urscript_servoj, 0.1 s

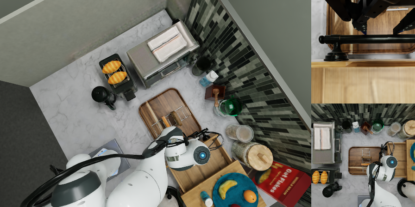R joints -10 11 -5 -138 2 149 74, 485 -128 91, 1 0 -100, 100 -1 1, 63. Camera 398 90 1043, 6 8 -100, 86 -52 1
servoj([-0.1727, 0.1869, -0.0823, -2.4143, 0.0289, 2.6039, 1.2965])
rq_move(67)

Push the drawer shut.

servoj([-0.2422, 0.2327, -0.1206, -2.3494, 0.0531, 2.5801, 1.1676])
